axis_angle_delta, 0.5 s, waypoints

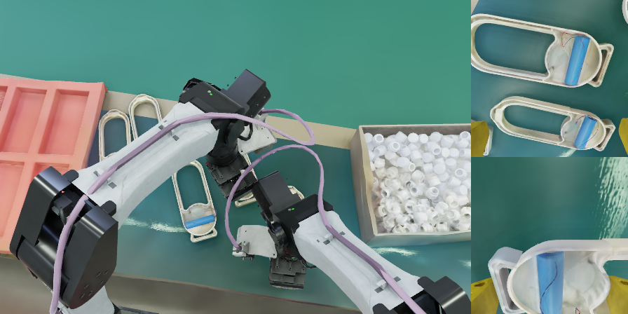R 188 -84 22, -4 -2 -100, 100 6 -5, 76. L 319 62 107, 7 -3 -100, -76 -65 -3, 94. Camera 53 -6 823, 37 7 -93, 17 -98 0

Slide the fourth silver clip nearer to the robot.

right position: 0.7 0.5 -0.1; rotation: 0.54 -0.76 0.35 2.0; gripper: 9.3
left position: 0.3 -1.3 -2.4; rotation: 0.25 0.36 -0.90 8.7
